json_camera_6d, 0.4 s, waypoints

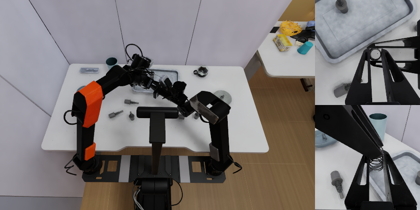R -45 -122 882, -81 -51 27, 58 -70 41, 17. L -46 -130 865, 36 -8 93, 82 51 -27, 14. Camera 873, 2 -49 -87
{"right": {"position": [-0.045, -0.122, 0.882], "rotation": [0.018, -0.495, -0.868, 0.580, -0.702, 0.413], "gripper": 0.017}, "left": {"position": [-0.046, -0.130, 0.865], "rotation": [0.455, -0.856, -0.246, 0.816, 0.512, -0.268], "gripper": 0.014}}

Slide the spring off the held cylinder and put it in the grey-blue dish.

{"right": {"position": [-0.045, -0.122, 0.881], "rotation": [0.019, -0.495, -0.869, 0.582, -0.701, 0.411], "gripper": 0.030}, "left": {"position": [-0.047, -0.131, 0.864], "rotation": [0.457, -0.854, -0.251, 0.813, 0.515, -0.272], "gripper": 0.006}}
